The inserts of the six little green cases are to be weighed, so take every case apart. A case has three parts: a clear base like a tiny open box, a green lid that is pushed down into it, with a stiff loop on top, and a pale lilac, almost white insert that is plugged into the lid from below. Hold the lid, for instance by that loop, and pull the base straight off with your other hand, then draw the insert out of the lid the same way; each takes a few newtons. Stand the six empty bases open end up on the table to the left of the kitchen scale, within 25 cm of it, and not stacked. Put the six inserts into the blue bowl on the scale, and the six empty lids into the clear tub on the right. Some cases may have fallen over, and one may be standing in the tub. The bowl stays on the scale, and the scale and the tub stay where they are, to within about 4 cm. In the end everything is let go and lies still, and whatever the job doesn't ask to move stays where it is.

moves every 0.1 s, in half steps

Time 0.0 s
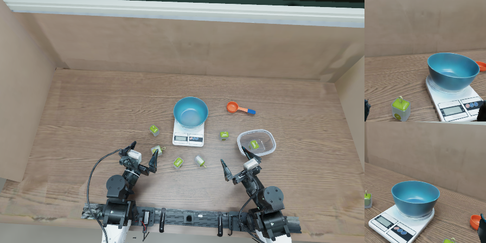C563 R545680305451499587587489549091 L464687316537507592593493463091

R504502498496494494500 L510498499499512510500
R506506496489486491500 L520498498498524522500
R528510504483492487500 L516496505495532533500
R541502507483494485500 L515478509499536536500
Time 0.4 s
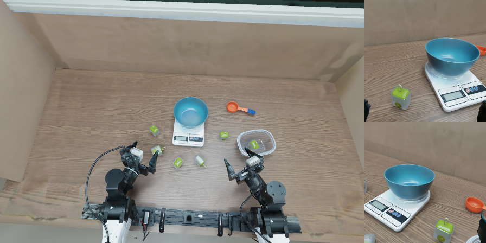C563 R549686307453510588587492548091 L463692317541517589591496459091

R549492510485498483500 L515472513499538540500
R549494512485498483500 L519474513501542540500
R549496516485498483482 L517478515501544540500
R556498520482500481482 L515480517501546540500
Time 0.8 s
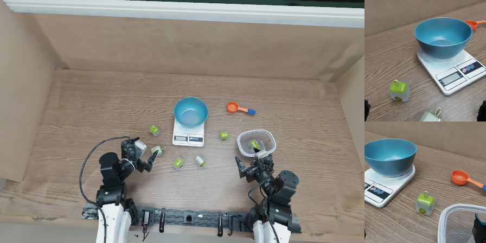C563 R562693309461531587591497542079 L464693319552537577582506442091

R560500521480500482476 L516480519503548536500
R564500523482502479485 L514478521507550534500
R568502527482502477479 L514480525510554527494
R573506528480502478485 L514480527512556523494
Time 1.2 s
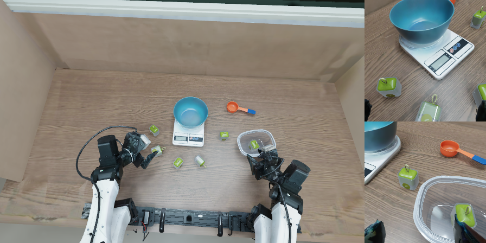C563 R571698311465547581592501539053 L465695321560552561568508427088

R579508530476504480478 L512482529513558513494
R585512531474508478485 L513482531517560507500
R575522536472506480490 L513482535520558496495
R567538539471504484500 L515482537523558488500
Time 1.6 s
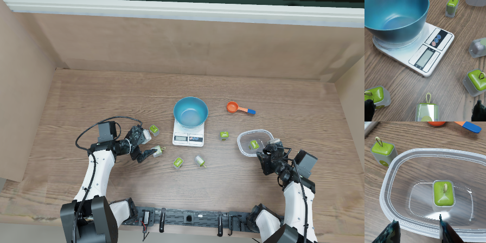C563 R582706315470567568593506535030 L467698325574557535542501409081

R549528540481502486500 L513486541524550476494
R535516539493502487500 L512490545525544468500
R525492534503500486500 L510492543525532458495
R516482529505500490500 L510492545528524454500
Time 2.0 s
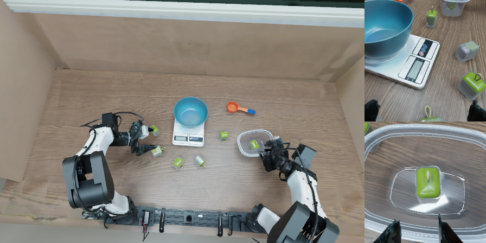C563 R586712318473574562594506533029 L469702330588545518523495403074

R514476525507498493500 L513492539525516458495
R512476523507498493500 L517492535522512468500
R512476523508498495500 L516490529518508476500
R512474523508498495500 L516490525513506481500
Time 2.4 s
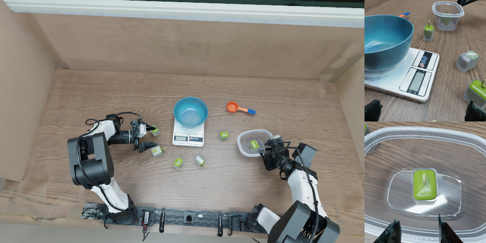C563 R587711319474574563594505533029 L470704334594532514516496401070

R507480517508498495500 L518492519509504483500
R503490510 L517494517507504485500
R498496504 L517494513509502489500
L517496513513502493500
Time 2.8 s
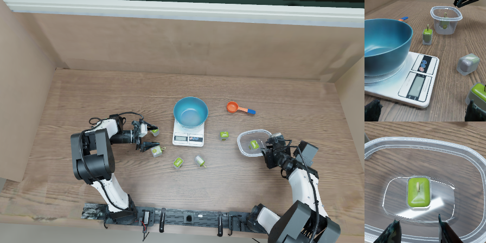C563 R588710320475573564594503534029 L472706335595528513514498401070

L519496507509502493500
L516494497501500492500
L512490497499500492500
L508486499499500492500
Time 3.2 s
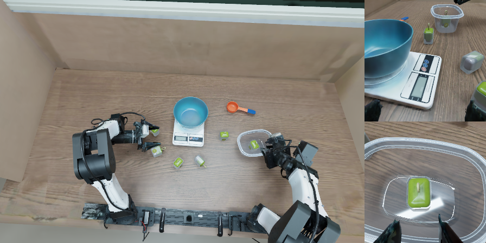C563 R588710320475573564594502534029 L473707335595528513514500401070

L508484499501500492500
L508484501501500492500
L508486501501500492500
L506488502502500494500
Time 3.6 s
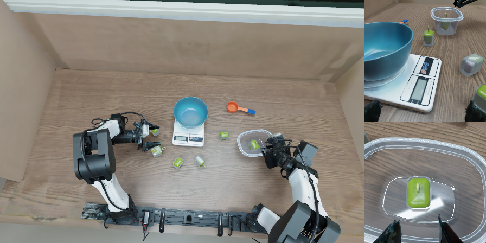C563 R588710321475573564594502534029 L474706335596526513514500401070

L504490502
L502494500
L500496500
hold
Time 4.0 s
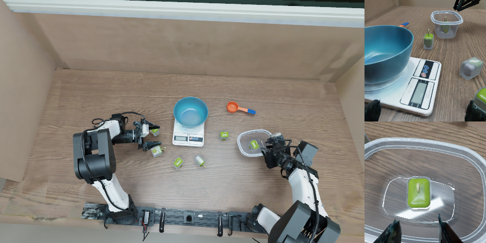C563 R588710321475573564594502534029 L474705335596525513514500401070

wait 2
R496514504496504502500
R491528507492506505500
R484542519490506505500
R482554528488506505500
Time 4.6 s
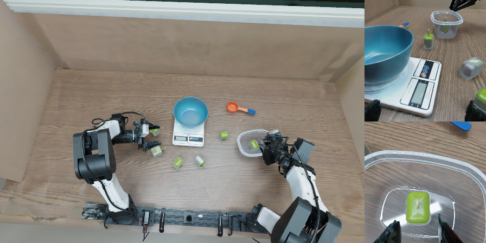C563 R586710326474570566593500536029 L474705335596525513514500401070

R482558526486506505500
R485558517486508505500
R491546513490508503500
R496536506492508503500
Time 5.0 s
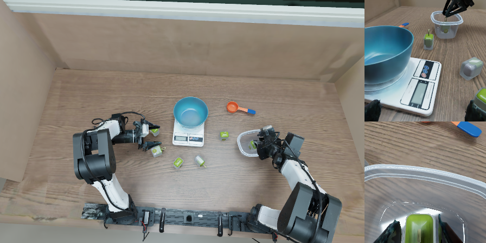C563 R583714332474570566593499537029 L474705335596525513514500401070

R500532496490508503500
R501530490488508503500
R503528488488508503493
R503526488490508501493
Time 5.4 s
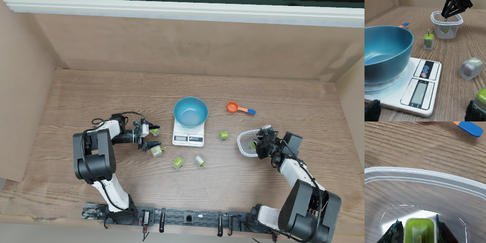C563 R583715333474570566593500537024 L474705335596525513514500401070

R503524488490508501493
R503524488490506501495
R503524486492506503494
R501520488494504502500
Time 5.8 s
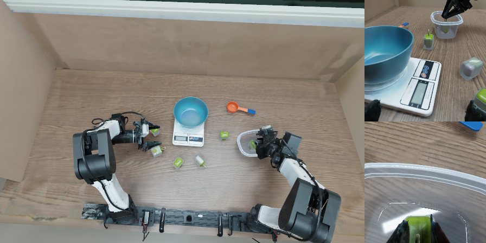C563 R583717332475572565594501535017 L474705335596525513514500401070

R499514490494502502494
R500508494
R500504496498500500487
R500502496500500500488
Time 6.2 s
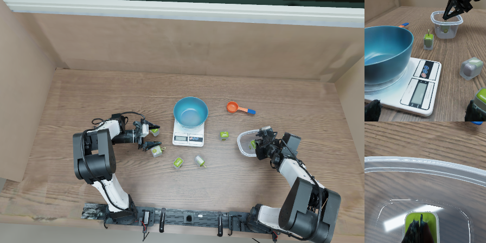C563 R583718332475572564594502534003 L474705335596525513514500401070

R500502496
R500502496
R498502496
R500474504504500498498
R503444512508500497498
R505416514510500495498
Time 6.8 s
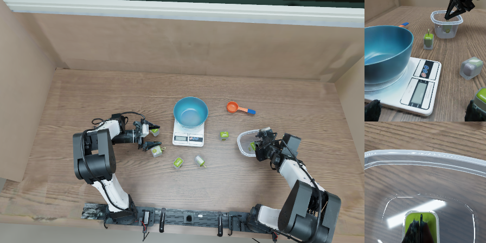C563 R582717329474574562594504534003 L474705335596525513514500401070

R508388525515500493498
R509368535521498492498
R503364534521496492498
R478380524517488493498
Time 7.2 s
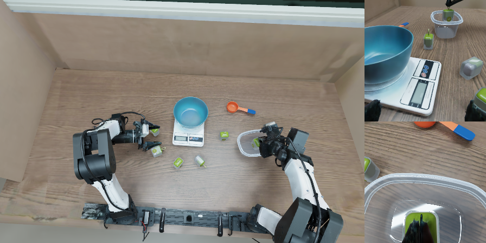C563 R582704330475574563594503534003 L474705335596525513514500401070

R455392518518480495498
R435412511516472495498
R426424506516470497498
R420432504516466497498
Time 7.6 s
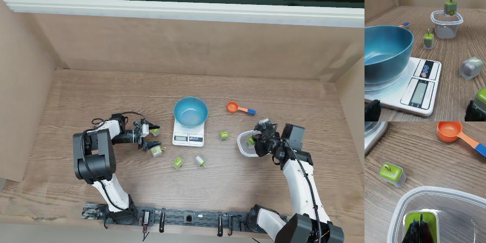C563 R572697328467574559589503545003 L474705335596525513514500401070

R418432503516466497498
R418430505516464499498
R416428503516464499498
R416430503518464499498
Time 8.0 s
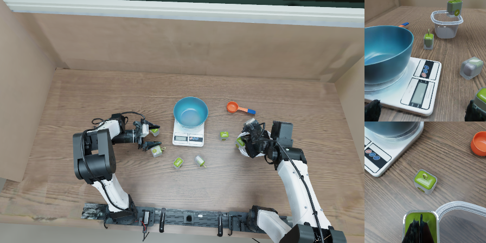C563 R559693326458574552580503560003 L474705335596525513514500401070

R412432501518464501498
R412442505514466501498
R410452507510464503498
R411462511508464503498
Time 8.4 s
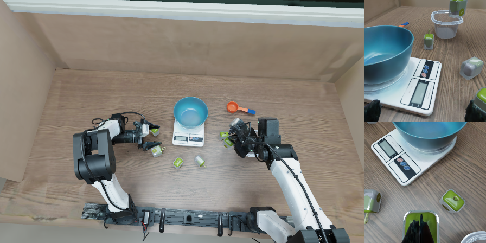C563 R545690324449574544567503574003 L474705335596525513514500401070

R409470511506464504498
R407470516508464503498
R405466520510464503498
R406468526512464505498
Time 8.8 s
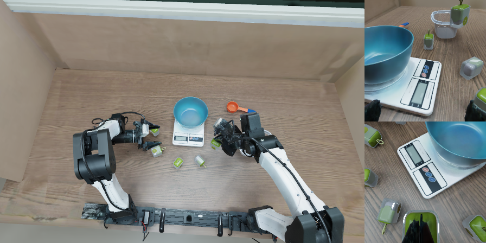C563 R533692324443575533555505583003 L474705335596525513514500401070

R406470530514462505498
R406474530515462507498
R404476532515462507498
R404478532515462509498
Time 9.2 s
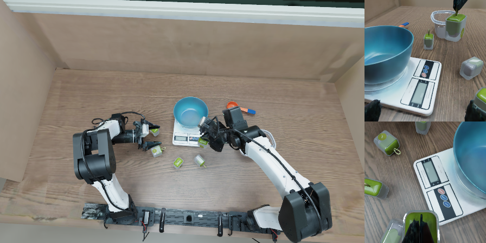C563 R518694327438575521537505593003 L474705335596525513514500401070

R402478532515462509498
R402478530513462509498
R400476532513462509498
R406478530513464509498
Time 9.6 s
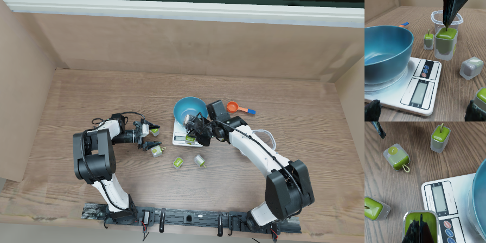C563 R504697331434575511521505598003 L474705335596525513514500401070

R416480523511466509498
R429478518511472509498
R439476517511476509498
R445474514509480509498
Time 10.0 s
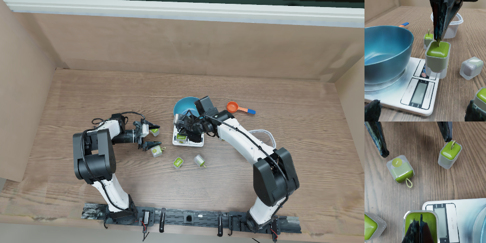C563 R496698333433574504510504599003 L474705335596525513514500401070

R451476514509482507498
R455476512507482507498
R461476511507484507498
R465474511509486509498
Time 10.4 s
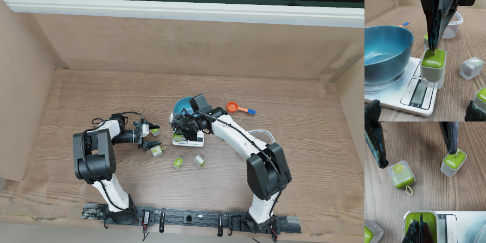C563 R492699334433574500504504600003 L474705335596525513514500401070

R469478509507488507498
R468480505505488508498
R468484505502488506498
R472482504503488508498
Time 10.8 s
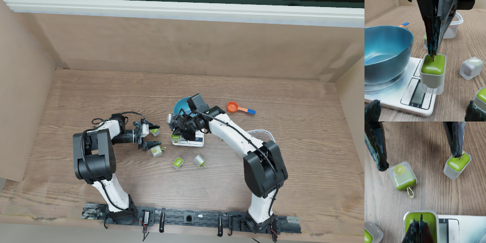C563 R490701334434575497502506600003 L474705335596525513514500401070

R474478506507490507498
R478474506507492509498
R478472506507492509498
R478472506507492507498
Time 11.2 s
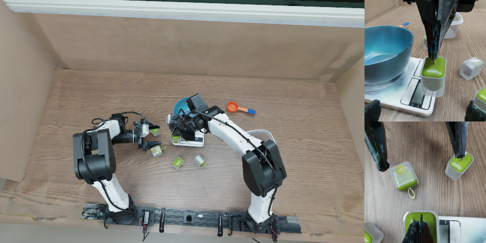C563 R489701334433575496500506600003 L474705335596525513514500401070

R479472508507494507498
R484478505505494508498
R490488501502496504498
R496496502
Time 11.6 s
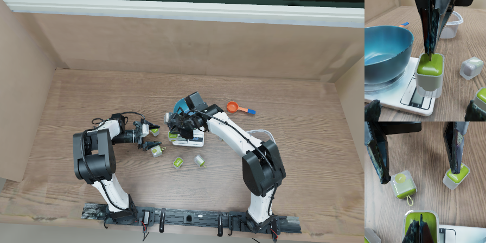C563 R487698335431573496498503600003 L474705335596525513514500401070

R498498502
hold
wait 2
L516504495494502502507
L529510492488504505507
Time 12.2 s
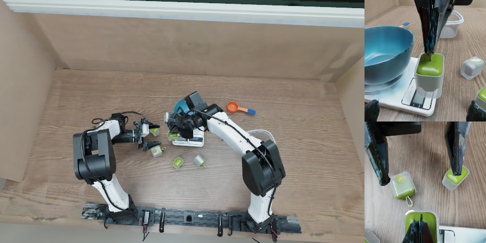C563 R487698335431572496497503600003 L475705336596526513513502401074

L543514490487508507505
L551522488481510510500
L551534488481510510500
L549540488481510510500
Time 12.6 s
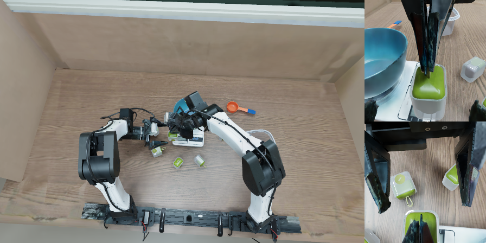C563 R487698335431572496497503600003 L483706337595530507506503400077

L535534489483506507500
L525530490486502505500
L513528493486500503500
L507526485484500501500
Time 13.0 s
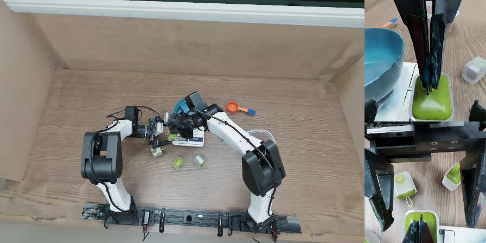C563 R487698335431572496497503600003 L486707338594533505504504400077

L505524486484500501494
L505524486486500501494
L505524486486500501493
L505524486486500499500
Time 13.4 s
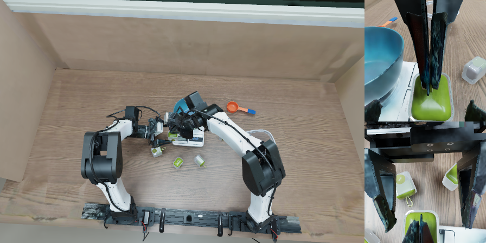C563 R487698335431572496497503600003 L486708337594533505504503400070

L505524486488500499494
L503520490490500499500
L504510494494500500460
L502502500500500500460
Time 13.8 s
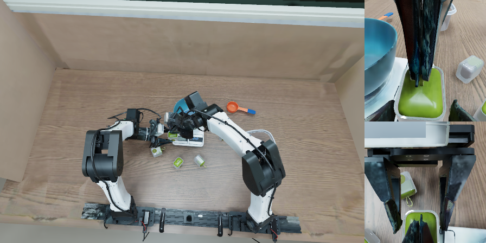C563 R487698335431573496497503600003 L487710336594533503504497400039

L500502500500500500460
L500500500500500500468
L500500500500500500468
L500500500500500500468
R496476502504500506498 L498512496498500502490
R492454505509500509498 L495524492495500506490
R490442503511498511498 L495532492493500509490
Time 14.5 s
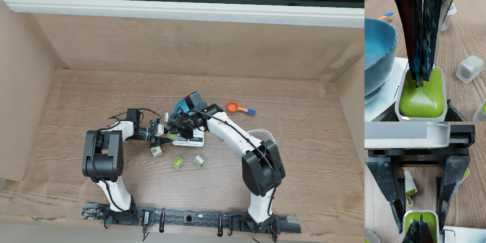C563 R487698335431573496497503600003 L487710336594533503504497400033

R490428503511498513498 L493540491493498513490
R488408505511498515498 L485546493497498512490
R487390507513498517498 L478550496501498514490
R487376507513498517498 L464554505501498516490
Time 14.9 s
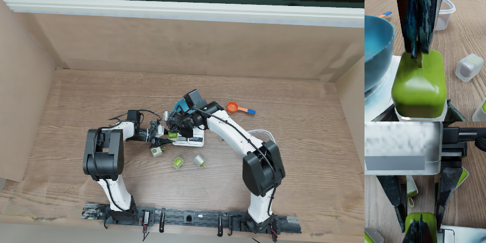C563 R486693335431573496497502600003 L487714335594534502504495400033

R492376503511498515498 L455544512501496514490
R500414494507498511498 L458494521513494507490
R500446494505498510498 L465454533522494504490
R515476493501498510498 L463426535520490500490
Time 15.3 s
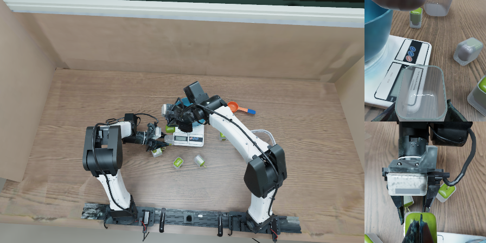C563 R485683336429570497496499600003 L482717334593538502507489401033

R528488494497496512498 L457404542522486500490
R537504491491488519498 L453416564518482499490
R550518494488482525498 L456438576510480497490
R548506494495474533498 L463462585504482496490
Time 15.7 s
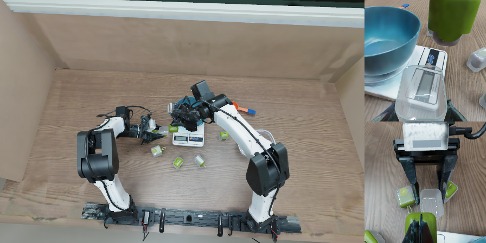C563 R490683337424564493492502600003 L476708342592538511515495401034

R537498489499466540498 L467478589498482496490
R537500491499464542498 L472494595498482494490
R544500496498466544498 L472498595496480494490
R536492499499474538498 L475506590494480495490
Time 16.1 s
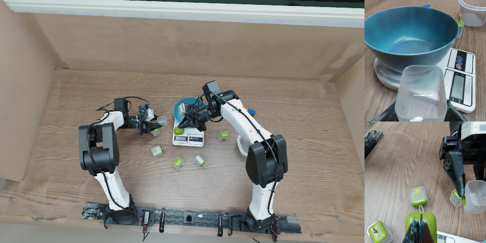C563 R497686336417551477477508597003 L474710355591537519522495403034

R522482498503482532498 L477512590494480495490
R508478495506488524498 L487524583494482495490
R502480500505494518498 L496534579494484495490
R504488504503498512498 L500542572494484496490
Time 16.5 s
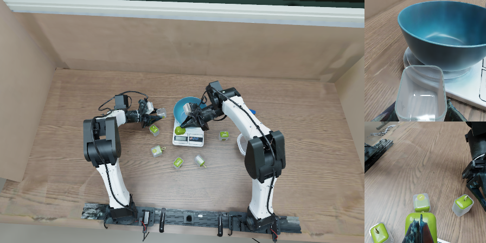C563 R498684335414543472471504596003 L472716368590535527530497405034

R504492504501500508498 L501544568496486496490
R506496504500500506498 L502528548496490498490
R506496504498500506498 L499524540496492498490
R506496504 L499520540500492500490
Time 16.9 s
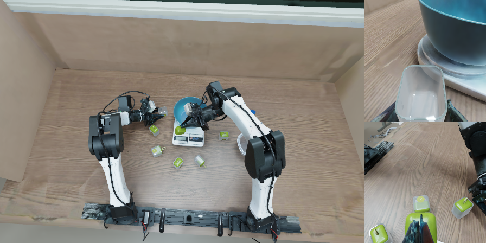C563 R499683335414542472470503595003 L473723375589534531535494406034

R504498504 L499524540502494500490
L498520530
L496516526502496502490
L496508524506496502490
